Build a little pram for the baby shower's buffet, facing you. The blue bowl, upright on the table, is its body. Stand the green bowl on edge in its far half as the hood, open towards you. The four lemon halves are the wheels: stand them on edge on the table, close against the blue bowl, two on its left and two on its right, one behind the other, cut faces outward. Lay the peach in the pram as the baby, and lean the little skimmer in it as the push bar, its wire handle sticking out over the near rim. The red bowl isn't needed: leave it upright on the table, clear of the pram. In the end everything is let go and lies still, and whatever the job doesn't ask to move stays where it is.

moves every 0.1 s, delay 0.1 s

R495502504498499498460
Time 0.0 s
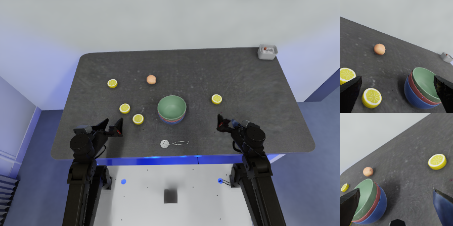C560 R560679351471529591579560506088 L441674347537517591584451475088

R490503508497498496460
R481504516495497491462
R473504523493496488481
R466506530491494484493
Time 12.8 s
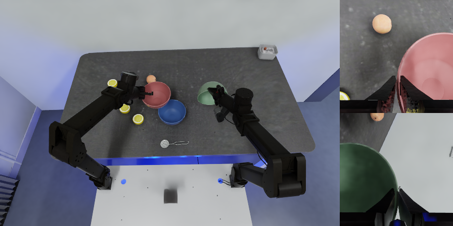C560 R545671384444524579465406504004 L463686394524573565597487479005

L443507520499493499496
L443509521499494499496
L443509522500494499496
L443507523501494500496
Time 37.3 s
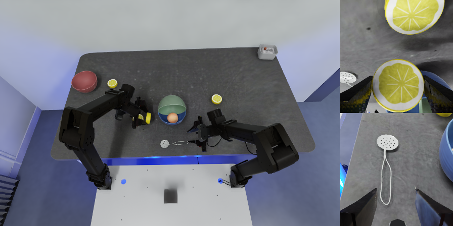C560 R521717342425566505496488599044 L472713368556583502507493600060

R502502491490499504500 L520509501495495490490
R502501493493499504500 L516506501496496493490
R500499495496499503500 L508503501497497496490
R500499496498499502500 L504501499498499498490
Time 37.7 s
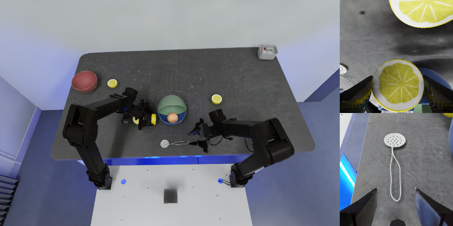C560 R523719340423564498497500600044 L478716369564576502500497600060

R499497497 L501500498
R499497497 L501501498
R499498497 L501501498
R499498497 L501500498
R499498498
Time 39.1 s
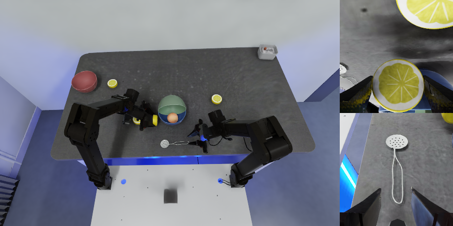C560 R521721340421562496496501600034 L480718368565576500500500600060

R495513502 L506507501
R497509502 L503505501
R498509502 L502503502
R498510501 L501504502
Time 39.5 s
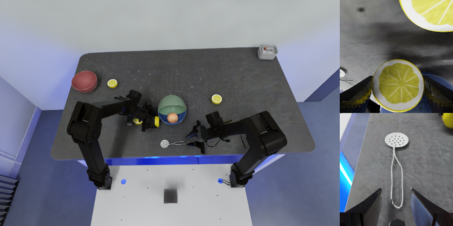C560 R519724340421561496495500600034 L482721367566575499501501600060

R498511500 L502505501
R497510501 L502505501
R497510501 L501504501
R499508501 L500503501
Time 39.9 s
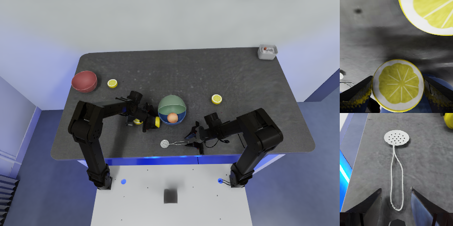C560 R518726340421561496495500600034 L483722367566575499501501600060

R500505500 L500502501
R501504500 L499502501
R501504500 L499502501
R501503500 L499502501
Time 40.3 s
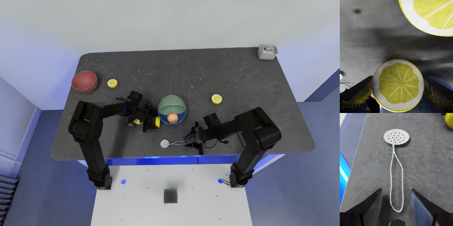C560 R518727340421561496495500600034 L483722367566575499501501600060

R501503501 L499502501
R501503500 L499502501
R501502500
hold
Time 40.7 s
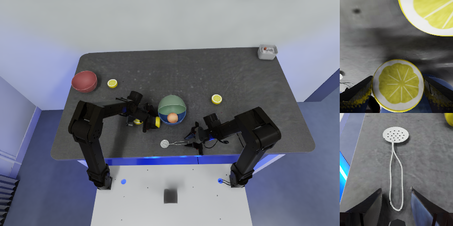C560 R518728340422562497496500600034 L483722367566575499501500600060

hold
hold
R500500500500500500474 L499501501501500501514
R500500500500500500474 L499501501501500501510
R500500500500500500486 L500500500500500501506
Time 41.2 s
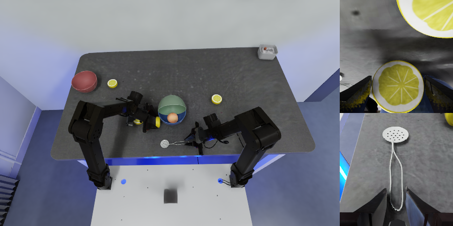C560 R518728340422562497496500600019 L483723368565576500500500600066

R500501500500500500492 L502497499
R500501500500500500492 L502496499
R500500500500500500492 L501497499
R500492500499500499490 L496492499
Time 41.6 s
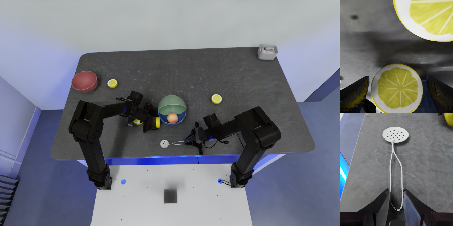C560 R518728340421562497496500600016 L483723368564577500500499600070

R500483499498501499490 L491487500
R497474499494507501490 L485483501
R493470499489512501490 L482482502501501501500
R490467498484517501490 L478485507502503507500
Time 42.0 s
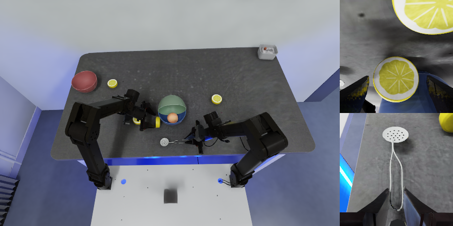C560 R517722340422563498501505600016 L479718368565576500500499600070

R488466498481520501490 L474489512504505512500
R488466498480522501490 L469496520505507517500
R488467499480522501490 L466501525505507520500
R488468499480522501490 L466503527506507522500
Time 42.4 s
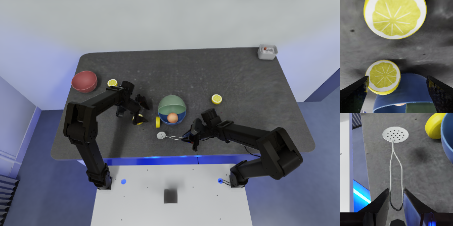C560 R513710338423563503525526593016 L470714375553585502506494600070

R488468500480522500490 L467502528506508522500
R489468500480522500490 L467503529506508522500
R489469501481522500490 L467503529506507522500
R490472501481522500490 L467503530507507522500
